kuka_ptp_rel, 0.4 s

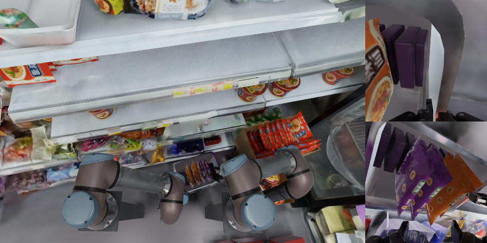R joints 19 31 92 -175 -57 -126, 295 -293 344, 36 67 -64, -73 63 25, 65. L joints -4 45 50 -173 -57 -119, 255 -18 192, 56 15 -82, -35 93 -7, 5. Camera -11 -29 1934, 41 -1 -91, 1 -100 2

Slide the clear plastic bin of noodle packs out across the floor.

L: PTP_REL {A1 -2.62, A2 -0.31, A3 3.05, A4 -0.16, A5 -1.22, A6 -5.37}
L: GRIP(0.2)
